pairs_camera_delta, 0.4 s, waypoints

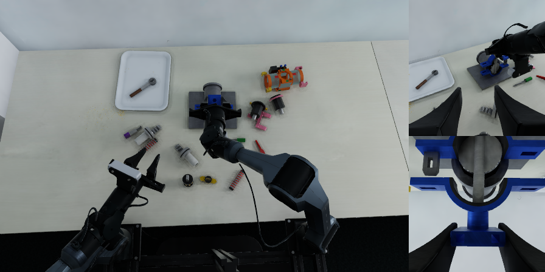R 34 -118 953, 0 -65 76, -100 -1 -2, 44. L -153 55 807, 42 -75 51, 90 41 -13, 42. Camera 993, 1 -34 -94

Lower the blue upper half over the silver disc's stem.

R: position x=-3 y=+1 z=+0 rotation rx=-0.1 ry=-0.2 rz=-0.5 grip=-44 | L: rotation rx=+0.0 ry=+0.0 rz=+0.0 grip=-1
